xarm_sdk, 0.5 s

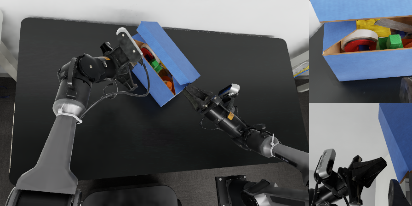R 338 -90 240, 71 70 -2, 5 -7 -100, 24. L 424 71 232, 35 -65 -67, -88 -47 -1, 0. Camera 163 197 850, 22 -27 -94, -12 -96 25
right.set_servo_cartesian([337.6, -89.8, 239.7, -90.9, -4.7, -45.2])
right.set_gripper_position(207)
left.set_servo_cartesian([423.7, 71.4, 232.2, -179.3, -47.6, -62.8])
left.set_gripper_position(0)

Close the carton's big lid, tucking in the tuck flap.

right.set_servo_cartesian([353.5, -81.8, 241.2, -91.0, -4.7, -45.9])
right.set_gripper_position(212)
left.set_servo_cartesian([423.6, 71.5, 232.0, -179.3, -47.5, -62.8])
